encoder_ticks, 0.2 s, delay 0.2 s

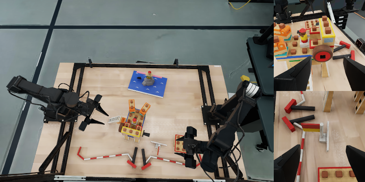R joints 58 84 57 -39 42 57, -206 -190 159, 10 72 -69, 99 -15 -1, 58. L joints -16 40 33 -17 2 1, -93 184 236, -31 -86 -41, -94 34 0, 42. Camera -307 13 1034, 42 1 -91, 2 -100 0
2708,3005,2698,1599,2521,2699,58,1861,2500,2424,1854,2074,2060,42

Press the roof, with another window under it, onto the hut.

2771,2978,2625,1577,2519,2774,58,1861,2500,2424,1854,2074,2060,43
